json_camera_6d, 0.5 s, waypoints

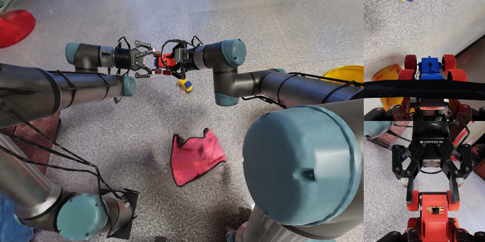R -52 -240 715, -67 -15 73, 5 -99 -16, 38. L -89 -236 697, 96 1 26, 5 -99 -15, 61. Camera 876, -6 -43 -90
{"right": {"position": [-0.052, -0.240, 0.715], "rotation": [-0.742, 0.067, -0.667, 0.050, -0.987, -0.155], "gripper": 0.038}, "left": {"position": [-0.089, -0.236, 0.697], "rotation": [-0.259, -0.162, 0.952, 0.050, -0.987, -0.154], "gripper": 0.061}}

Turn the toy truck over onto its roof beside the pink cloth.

{"right": {"position": [-0.052, -0.240, 0.715], "rotation": [-0.743, 0.068, -0.666, 0.050, -0.987, -0.156], "gripper": 0.000}, "left": {"position": [-0.082, -0.238, 0.698], "rotation": [-0.258, -0.165, 0.952, 0.050, -0.986, -0.157], "gripper": 0.062}}
